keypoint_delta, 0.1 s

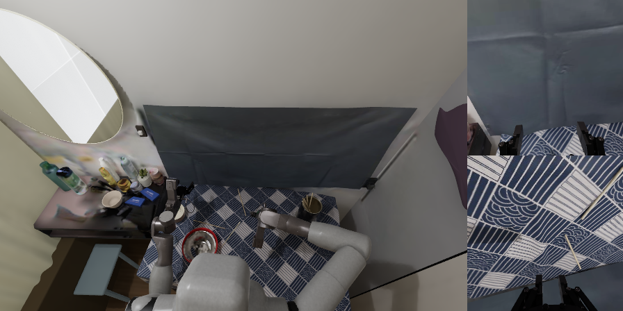R 91 1066 511, -9 87 48, -97 -19 18, 21. L -288 940 639, 13 26 96, 99 1 -14, 70. Camera 1183, -2 75 66, 100 3 0

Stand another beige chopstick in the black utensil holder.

R435529516517517449512520466
